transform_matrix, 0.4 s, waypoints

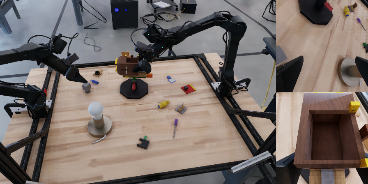R 125 -9 155, 12 71 -69, 98 -17 0, 66. L 71 246 143, -12 -73 -67, -83 -30 48, 79. Camera -659 95 726, 72 -11 -69, -15 -99 0
right matrix: 0.123 0.985 0.124 0.125 0.683 -0.175 0.709 -0.009 0.720 -0.003 -0.694 0.155; gripper: 0.066
left matrix: 0.550 -0.826 -0.121 0.071 -0.614 -0.302 -0.729 0.246 0.566 0.475 -0.674 0.143; gripper: 0.079

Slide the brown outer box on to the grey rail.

right matrix: 0.116 0.986 0.121 0.122 0.685 -0.168 0.709 -0.021 0.719 0.001 -0.695 0.156; gripper: 0.025
left matrix: 0.538 -0.836 -0.112 0.070 -0.607 -0.292 -0.739 0.246 0.585 0.465 -0.664 0.146; gripper: 0.080
